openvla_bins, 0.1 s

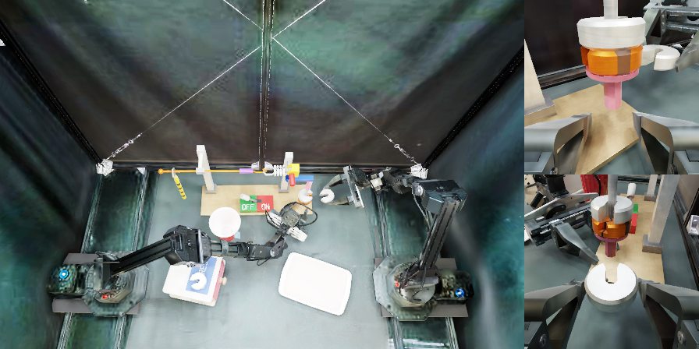R 231 75 1287, -92 31 24, -20 -89 42, 49. L 135 117 1305, 54 -62 57, 83 52 -22, 39. Camera 1242, 2 -45 -89

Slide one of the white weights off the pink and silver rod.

128 130 131 128 128 128 143 125 132 125 128 128 128 158
